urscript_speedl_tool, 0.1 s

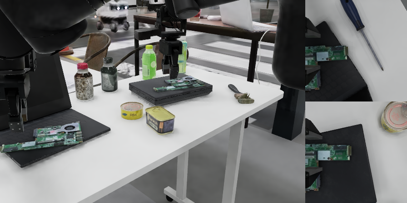R 63 314 1050, -1 100 0, -37 0 93, 52. L -326 326 666, -6 100 1, -22 -3 97, 52. Camera 413, 0 37 93, 100 0 0

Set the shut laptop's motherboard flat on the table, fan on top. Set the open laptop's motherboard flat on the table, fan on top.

speedl(in_tool([0.000, 0.000, 0.000, 0.00, 0.00, 0.00]), a=5) # right
rq_move(127) # right
speedl(in_tool([-0.003, 0.011, 0.023, 0.04, -0.07, -0.09]), a=5) # left
rq_move(130) # left
